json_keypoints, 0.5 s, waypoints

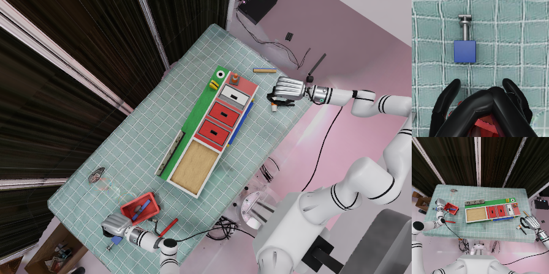R 332 -363 166, 6 60 -80, 91 30 29, 0, tips -17 96 109, -40 97 142, -31 77 82, -45 76 74, -65 69 67. L 509 450 60, 1 30 -95, 100 -1 1, 56, tips 23 88 127, 46 133 147, 39 79 96, 49 70 65, 58 73 48. Camera 351 26 1123, 10 -11 -99, -77 -63 -1
{"right": {"points": [324.5, -435.1, 262.3, 322.9, -366.3, 163.5, 341.1, -360.4, 169.3], "thumb": [-17.2, 96.0, 109.4], "index": [-40.2, 97.0, 142.4], "middle": [-30.6, 76.6, 82.2], "ring": [-44.6, 76.2, 73.8], "little": [-64.6, 69.5, 67.2]}, "left": {"points": [507.9, 413.4, 174.5, 546.9, 449.1, 60.3, 471.2, 450.0, 59.9], "thumb": [23.1, 88.4, 126.8], "index": [45.5, 132.9, 146.7], "middle": [39.4, 79.5, 95.5], "ring": [49.2, 69.5, 65.0], "little": [58.3, 73.2, 48.3]}}

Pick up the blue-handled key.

{"right": {"points": [324.6, -435.2, 262.3, 323.0, -366.4, 163.5, 341.2, -360.5, 169.3], "thumb": [-17.5, 95.9, 109.8], "index": [-40.0, 96.1, 141.9], "little": [-64.5, 69.5, 67.1]}, "left": {"points": [483.8, 454.7, 134.1, 526.1, 489.9, 19.6, 442.8, 491.7, 19.8], "thumb": [22.8, 89.0, 126.2], "index": [45.5, 132.6, 146.7], "ring": [49.1, 69.5, 64.8]}}
